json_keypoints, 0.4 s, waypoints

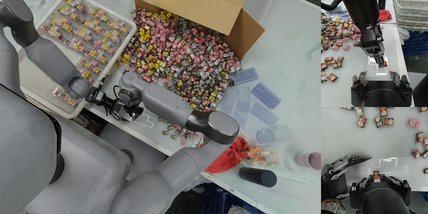R 231 12 32, -26 -4 -97, 15 -99 0, 15. L 239 34 10, 11 -76 -64, -99 -14 -1, 66. Camera 142 -197 1007, 20 12 -97, 51 -86 0
{"right": {"points": [262.4, 17.1, 147.9, 228.8, 29.6, 32.0, 234.0, -5.3, 32.2]}, "left": {"points": [225.3, 125.2, 86.0, 196.5, 27.6, 9.3, 281.6, 40.0, 9.8]}}

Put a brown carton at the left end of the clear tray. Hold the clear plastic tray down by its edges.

{"right": {"points": [264.2, 17.6, 141.0, 231.7, 28.3, 24.9, 236.6, -2.6, 24.9]}, "left": {"points": [225.4, 125.0, 86.1, 199.0, 27.7, 9.4, 279.4, 39.4, 9.9]}}
